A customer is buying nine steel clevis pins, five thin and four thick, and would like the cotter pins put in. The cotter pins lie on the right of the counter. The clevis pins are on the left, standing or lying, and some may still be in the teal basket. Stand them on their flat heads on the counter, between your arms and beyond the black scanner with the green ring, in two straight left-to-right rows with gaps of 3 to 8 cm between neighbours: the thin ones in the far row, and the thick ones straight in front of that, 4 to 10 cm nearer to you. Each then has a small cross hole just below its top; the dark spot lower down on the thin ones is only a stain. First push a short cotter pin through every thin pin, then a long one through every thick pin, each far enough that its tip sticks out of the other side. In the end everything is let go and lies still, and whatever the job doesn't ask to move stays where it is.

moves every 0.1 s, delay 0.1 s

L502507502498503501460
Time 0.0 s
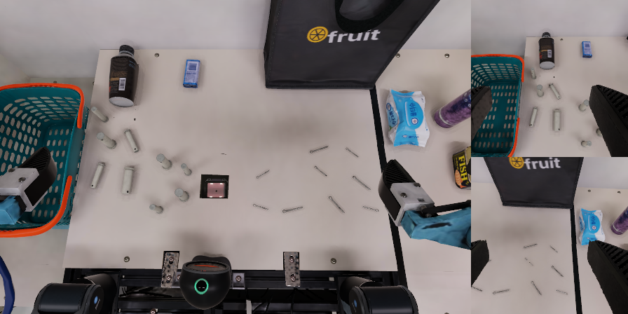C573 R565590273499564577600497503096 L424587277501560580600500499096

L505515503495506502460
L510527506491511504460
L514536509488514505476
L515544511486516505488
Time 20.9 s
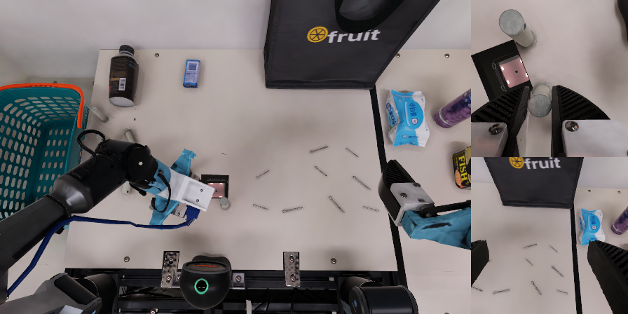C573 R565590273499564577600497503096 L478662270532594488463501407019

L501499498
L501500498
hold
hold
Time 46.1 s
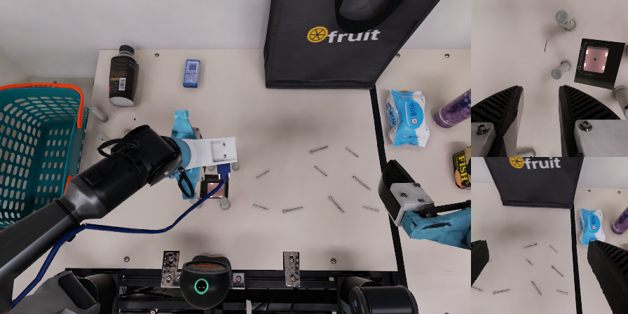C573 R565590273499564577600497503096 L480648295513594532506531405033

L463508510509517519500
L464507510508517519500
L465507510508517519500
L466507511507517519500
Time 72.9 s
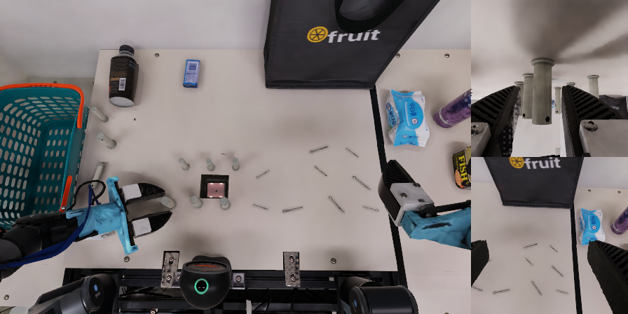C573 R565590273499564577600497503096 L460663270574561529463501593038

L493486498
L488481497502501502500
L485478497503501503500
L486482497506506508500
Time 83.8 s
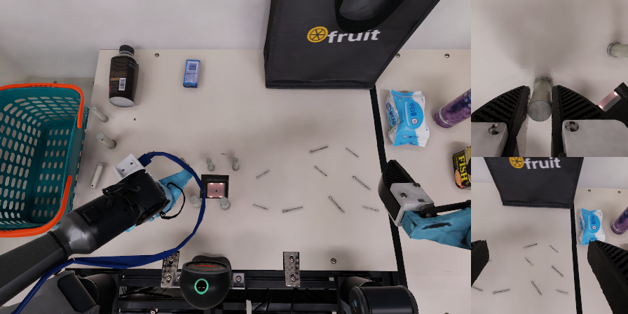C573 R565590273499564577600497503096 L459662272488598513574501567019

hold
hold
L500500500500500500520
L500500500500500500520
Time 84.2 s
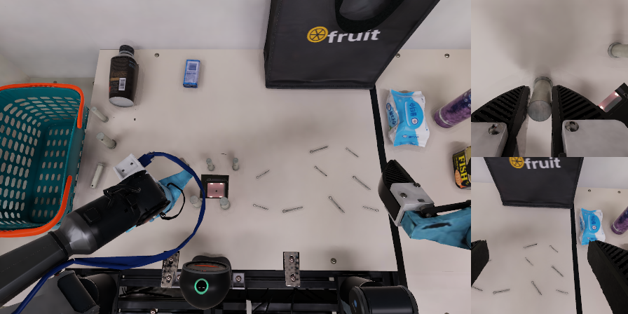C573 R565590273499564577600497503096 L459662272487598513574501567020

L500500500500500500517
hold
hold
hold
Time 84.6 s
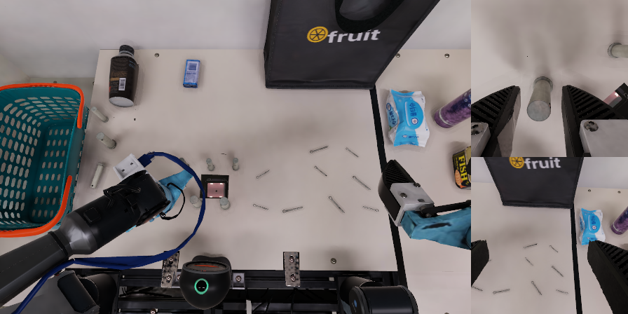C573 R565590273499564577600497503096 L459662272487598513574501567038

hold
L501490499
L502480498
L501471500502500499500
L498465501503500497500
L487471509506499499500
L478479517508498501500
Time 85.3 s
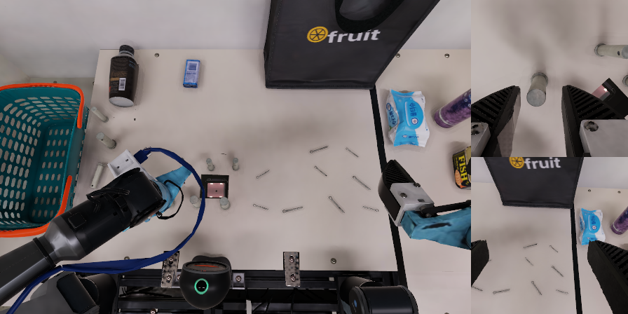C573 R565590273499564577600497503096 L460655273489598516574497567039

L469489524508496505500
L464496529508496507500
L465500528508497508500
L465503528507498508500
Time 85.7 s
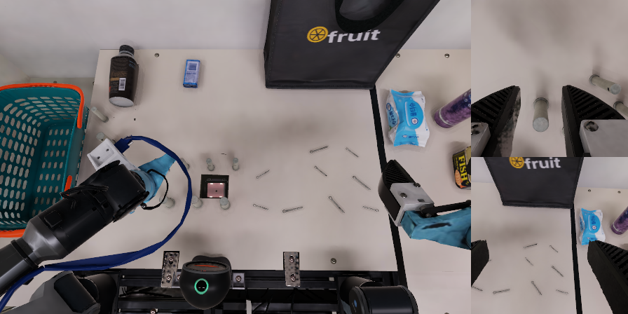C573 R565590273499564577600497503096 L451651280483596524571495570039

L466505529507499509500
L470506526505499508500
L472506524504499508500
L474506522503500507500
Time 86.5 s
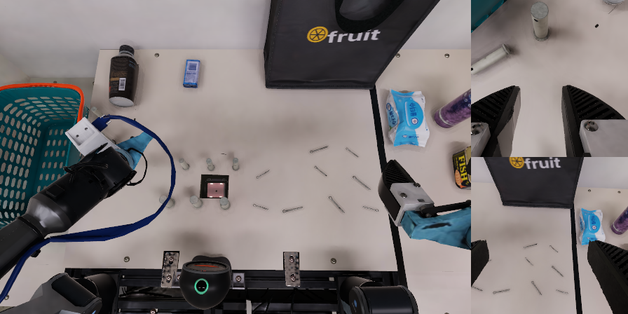C573 R565590273499564577600497503096 L434654294469589533570498572039

L487503509501500503500
L489503508501500503500
L490503506500501503500
L491503505500501503500
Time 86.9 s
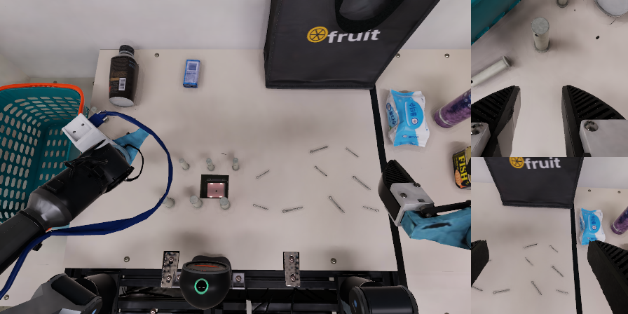C573 R565590273499564577600497503096 L431654297467588535570498572039

L490503505
L490503506500500503500
L492502505
L494502503
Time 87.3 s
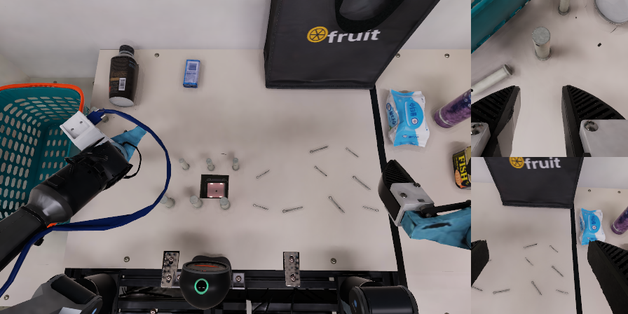C573 R565590273499564577600497503096 L429655299465587535570499572039

L496500502
L497500501
L497500501
L497500501
L498500501
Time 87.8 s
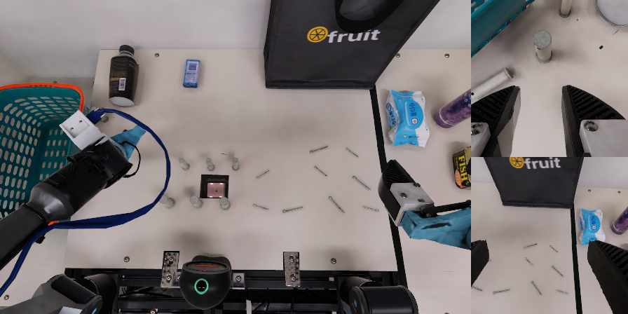C573 R565590273499564577600497503096 L428655299464587535570500572039

hold
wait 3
L494503506
L488506512
L484508517
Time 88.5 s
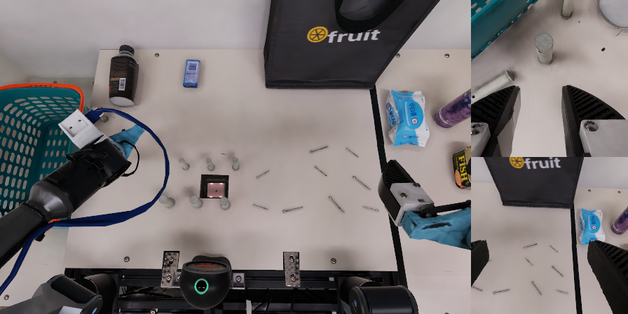C573 R565590273499564577600497503096 L427656300464587534570501572039

L485508518
L487507517
L492503511
L494502510
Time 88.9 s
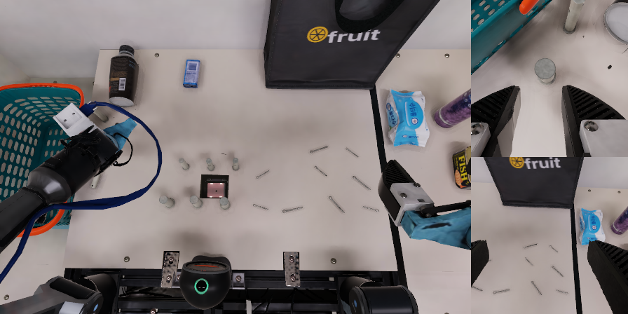C573 R565590273499564577600497503096 L421659305464587534570501572039

L494502509
L494502509502501500500
L495502509
L497501507
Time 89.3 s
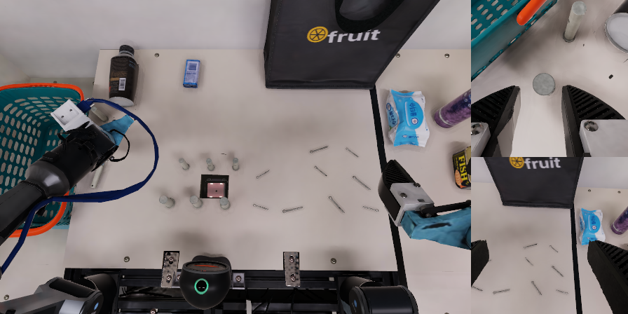C573 R565590273499564577600497503096 L419660307464586535570501571039

L496502505
L495502506
L495502507
L497500505
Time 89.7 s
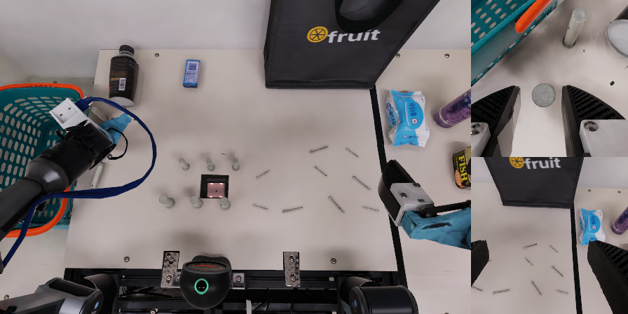C573 R565590273499564577600497503096 L417661309464586535570500571039

L500499503
L501498502
L501498502
L501498502
L501499502
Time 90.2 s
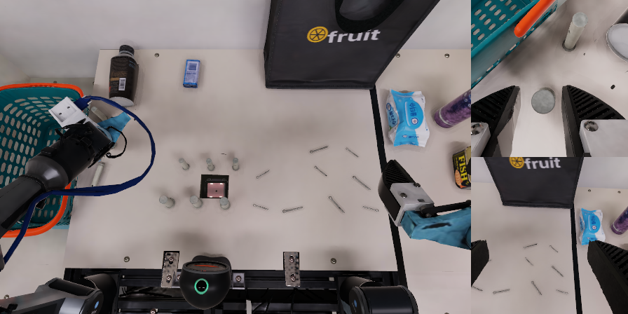C573 R565590273499564577600497503096 L417662310464586535570500571039

hold
hold
hold
hold
L500500500500500500461
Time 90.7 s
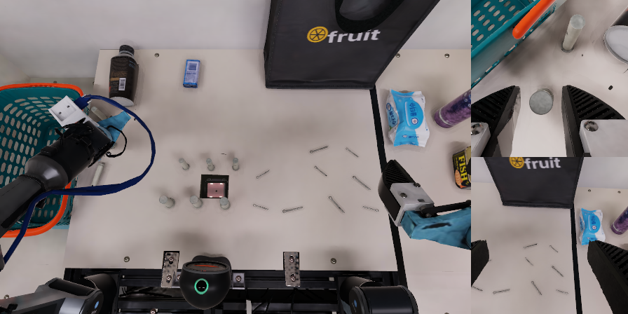C573 R565590273499564577600497503096 L417661310464586536570500571039

L500500500500500500461
L500500500500500500475
L500500500500500500481
L500500500500499500481
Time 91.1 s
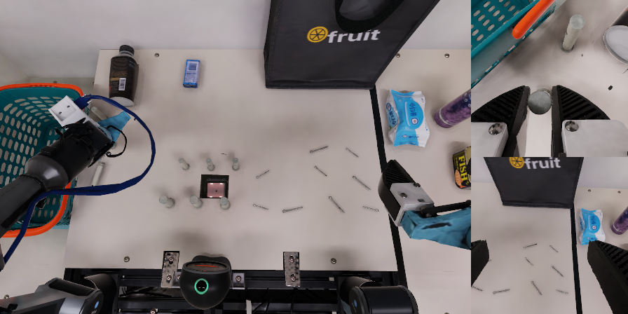C573 R565590273499564577600497503096 L417661310464586536570500571019

L500500499500499500481
L500489499
L499479499
L504472492498505500490
L509467484497510500490
L515472474496516501490
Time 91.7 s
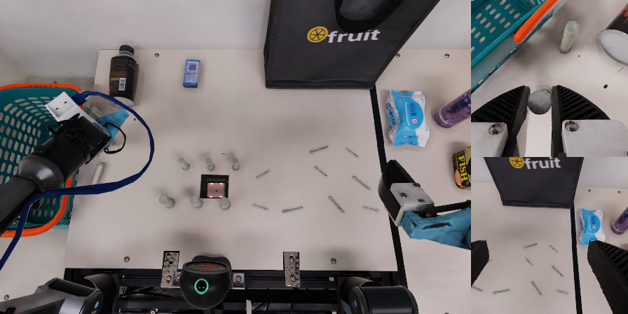C573 R565590273499564577600497503096 L418657310465587536572501569019

L521479469496520501490
L523487466496522501490
L523492464496523501490
L522495464497524500490
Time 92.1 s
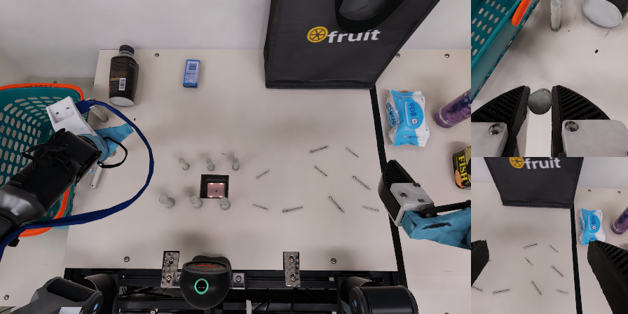C573 R565590273499564577600497503096 L424651301472588539586505551019

L523496464498524500490
L523498466499524499490
L524499468500524498490
L524500469502525498490
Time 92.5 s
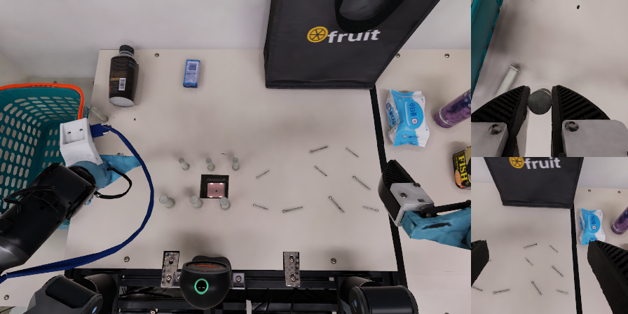C573 R565590273499564577600497503096 L431650289482589541596507527019

L525501469503525497490
L525503471504524496490
L524505473504523496490
L522509477505520495490
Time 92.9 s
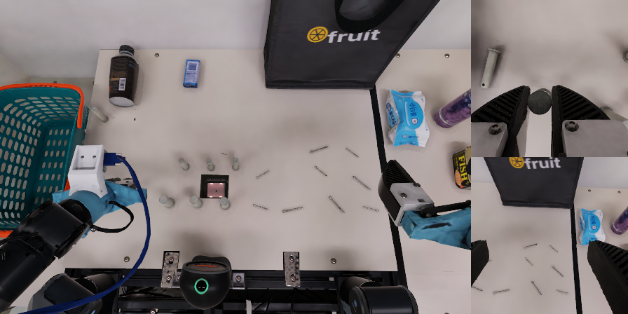C573 R565590273499564577600497503096 L437652279495589545600505500019

L520511482505517495490
L516508488504512496490
L512508494503507496490
L508508498503504496490
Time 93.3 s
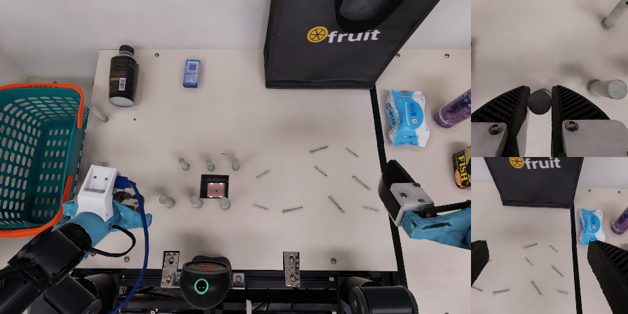C573 R565590273499564577600497503096 L442656273505588547599503483019

L507508500503502497490
L506507500502502497490
L505505501502501498490
L504506501
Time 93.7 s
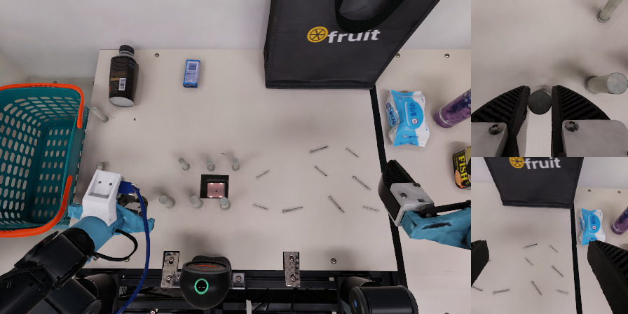C573 R565590273499564577600497503096 L443659272508587548598502481019

L503507501
L503507501
L504505501
L504502501
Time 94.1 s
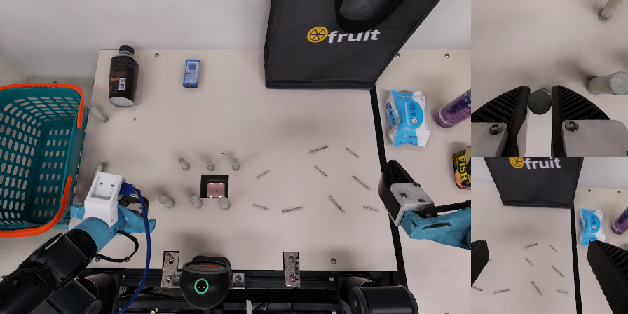C573 R565590273499564577600497503096 L443661272508587549598502481019

L504501501
L503501501
L503501500
L503501500
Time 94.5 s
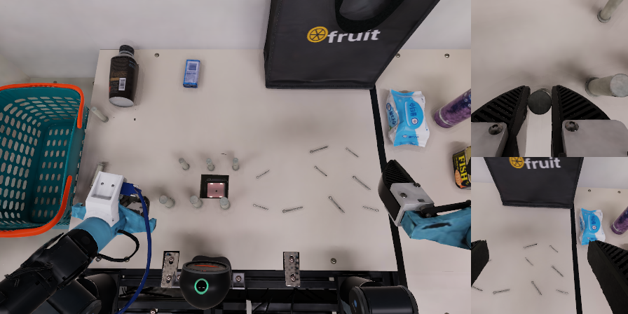C573 R565590273499564577600497503096 L443661273509586550598501481019

hold
hold
hold
hold
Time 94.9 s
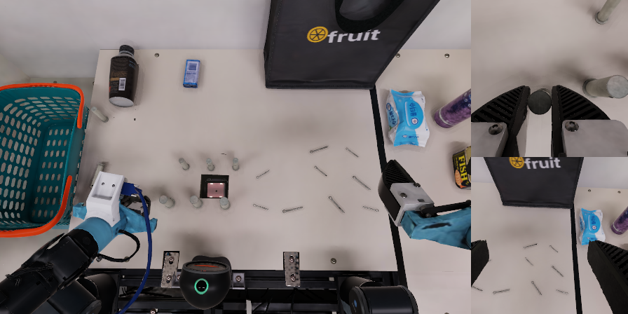C573 R565590273499564577600497503096 L444661273509586550598501480019

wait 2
L499500499500500500520
L499500499500500500520
L499500499500500500517
hold
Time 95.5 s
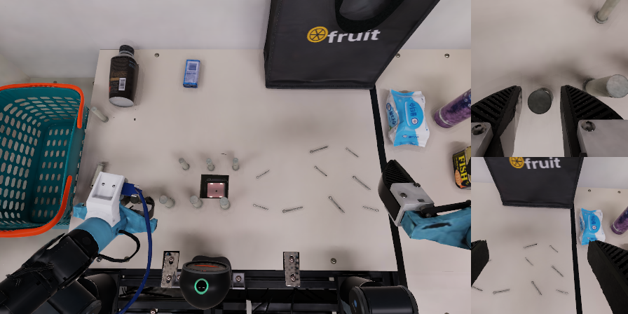C573 R565590273499564577600497503096 L444662273509586550598501480037

hold
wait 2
L499493497
L498484494
L498473492498497500500
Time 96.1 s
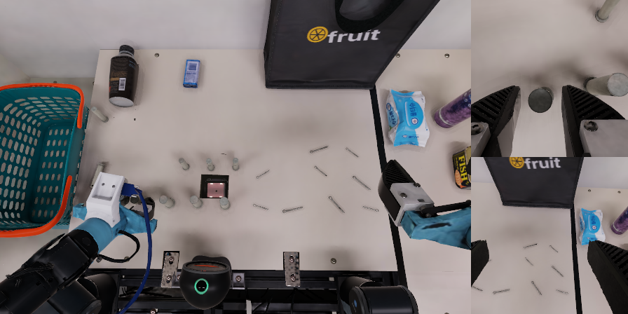C573 R565590273499564577600497503096 L444661272509586550598501480038

L499465493497494498500
L497468502496487498494
L495475510494481499494
L493484518494477500500
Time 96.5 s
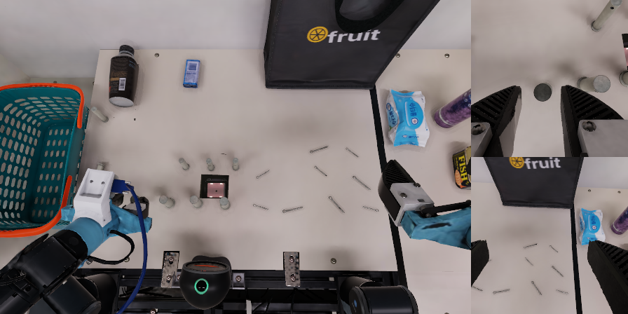C573 R565590273499564577600497503096 L444652272507588548599499488035

L490491523494475501500
L487496527495473503500
L486497529496473504500
L485499531497473504500
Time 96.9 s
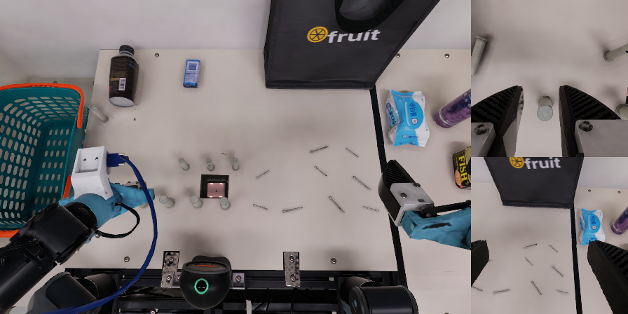C573 R565590273499564577600497503096 L442649279494591542599500514033

L485500531498473503500
L484500532500473503500
L484501532501473503500
L484501533502473503500
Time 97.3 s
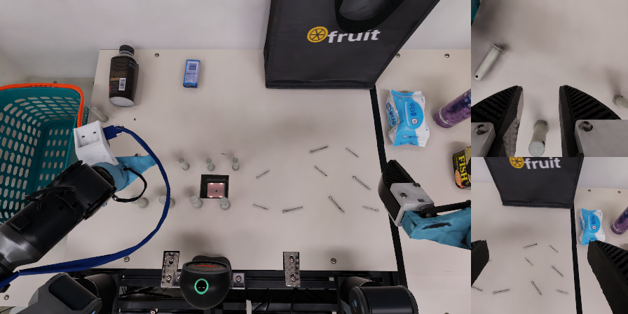C573 R565590273499564577600497503096 L438650289480591536591503542033

L483501534502473503500
L483501534503473503500
L482502534504473503500
L482502533506473503500
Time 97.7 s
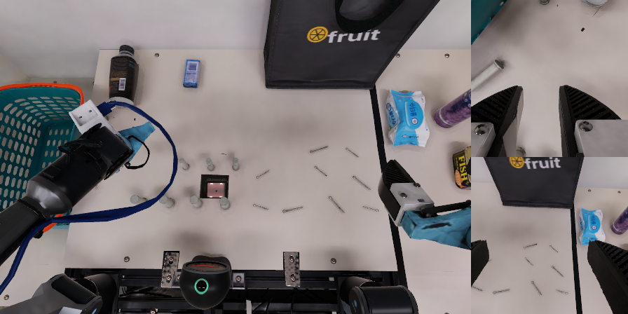C573 R565590273499564577600497503096 L435652301469590531575503566033

L482502533506473502500
L482501533507474502500
L483501530507476502500
L486499521506482502500
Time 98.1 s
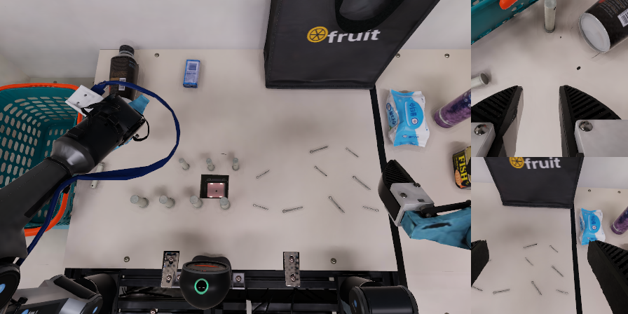C573 R565590273499564577600497503096 L431654312460588527554499584033

L487499517505485502500
L488498515505487502500
L489499514505487502500
L491498509503491502500
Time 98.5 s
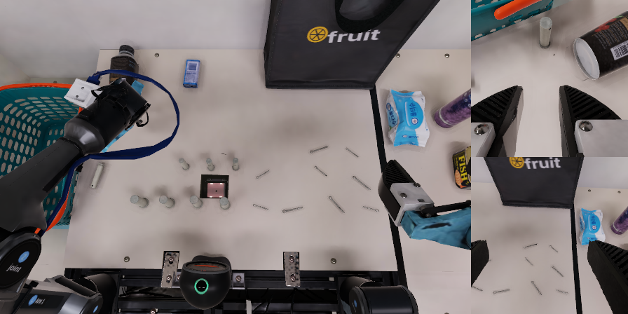C573 R565590273499564577600497503096 L428655318456586526541494591033

L491497507502492502500
L491497506502493502500
L490497507503492502500
L491497507503492502500
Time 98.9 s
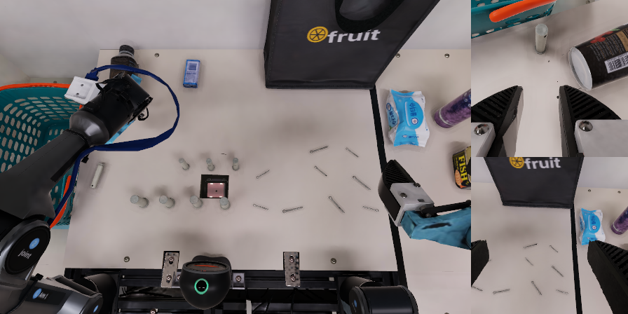C573 R565590273499564577600497503096 L427655321454585525534491594033

L490497507503492502500
L491497507502492502500
L491497505502494502500
L492497502501496502500
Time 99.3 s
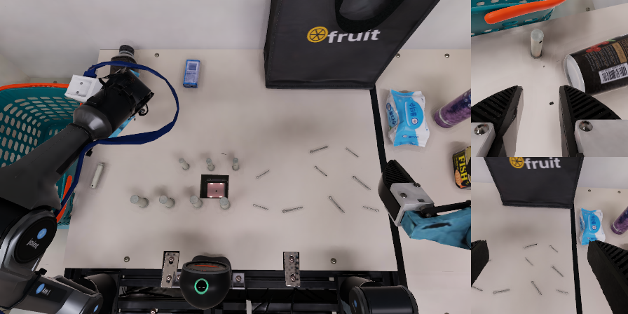C573 R565590273499564577600497503096 L426656324453585525528488595033

L493496500500497502500
L494496499
L494496499
L494497499
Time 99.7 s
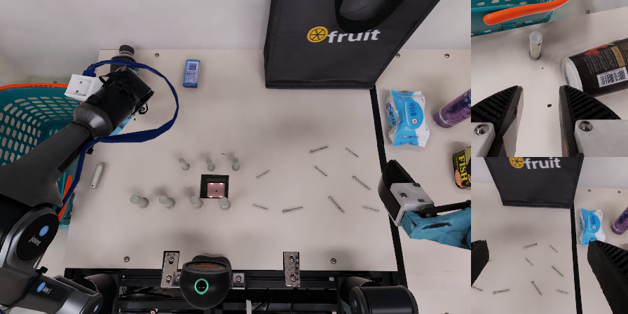C573 R565590273499564577600497503096 L426655324452584524527488596033

L495497499
L497498500
hold
hold
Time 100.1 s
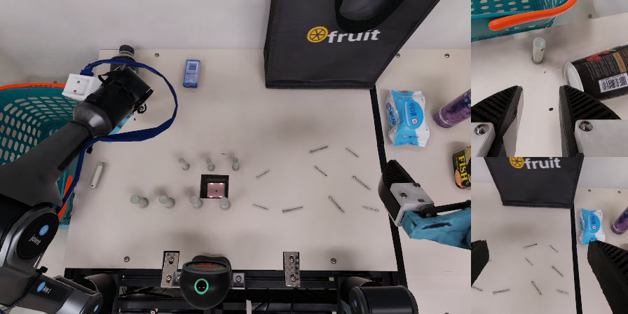C573 R565590273499564577600497503096 L425655324451584523526488596033

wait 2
L494503501497501500500
L488505502494501499500
L480508503492501499500
L479510502491501499500
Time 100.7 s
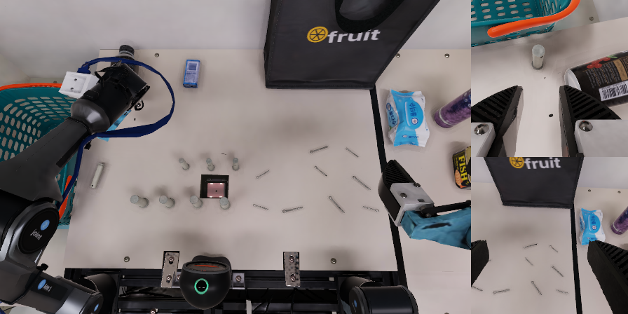C573 R565590273499564577600497503096 L422655325450584521525491596033

L481511502491501499500
L485510502494501499500
L489508502497501498500
L491506501
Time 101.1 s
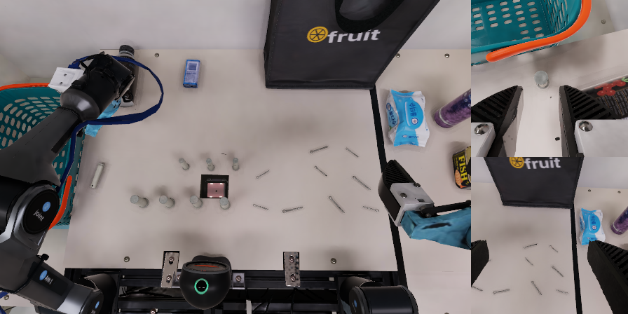C573 R565590273499564577600497503096 L414658326450586514525498597033

L494505503
L497506503
L498506503
L498507503
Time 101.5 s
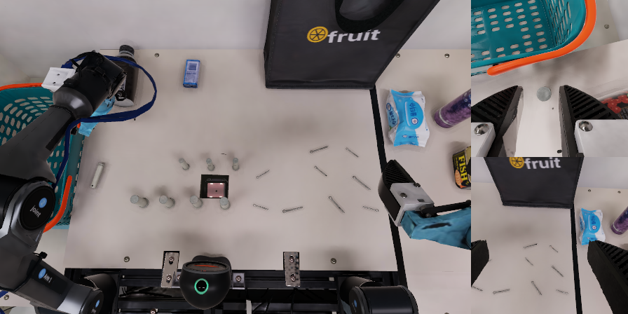C573 R565590273499564577600497503096 L411659326450586513524498597033

L496507503
L498506502
L500505501
L502505501
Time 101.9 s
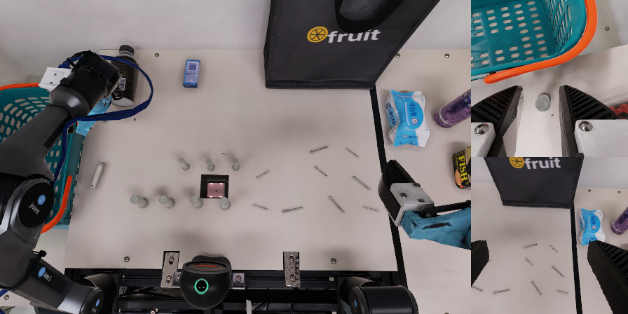C573 R565590273499564577600497503096 L409660327451586513524498597033

L504504501
L503504501
L503504501
L503503500
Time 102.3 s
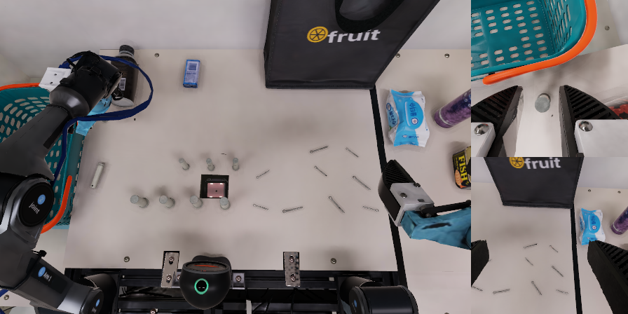C573 R565590273499564577600497503096 L409660327451586514524498597033

L502502500
L502501500
L501500500
hold
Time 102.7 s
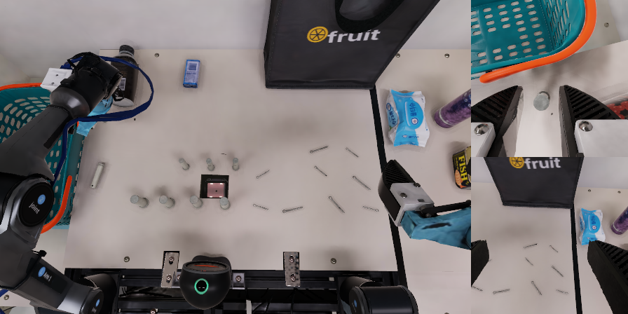C573 R565590273499564577600497503096 L410661327452587514525498597033

hold
L500500500499500501467
L500500500499500501467
L500500500500500501481
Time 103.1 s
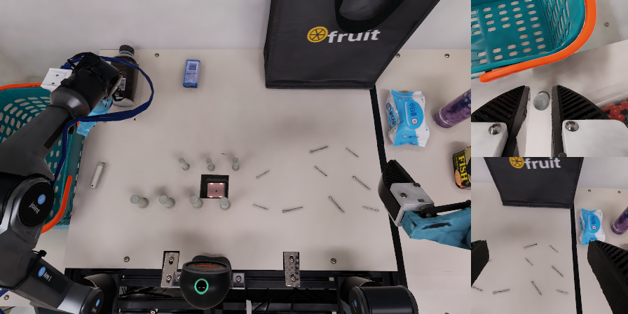C573 R565590273499564577600497503096 L410661327452587514526499597016

L499499500500499500488
L499499500500499500488
L499499500500500501488
L500488499
L500476499500500500490
L505471497498506497490
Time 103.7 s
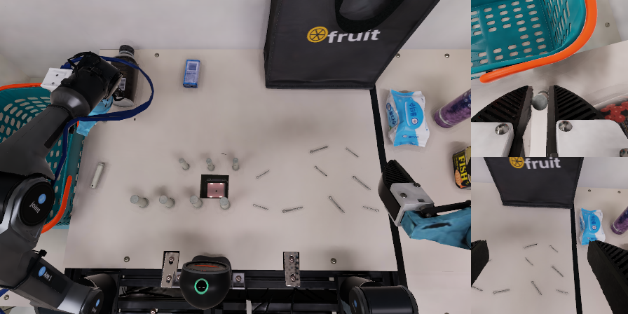C573 R565590273499564577600497503096 L409660327452587513525499597013

L511469496498512494490
L515473494496518492490
L516479492495521492490
L515484490494523493490
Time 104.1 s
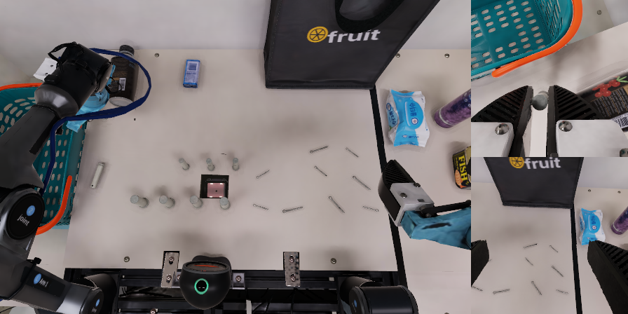C573 R565590273499564577600497503096 L413653326459590515539502592013

L515488489494523494490
L516491489495524494490
L516492489495524494490
L516492491497525494490
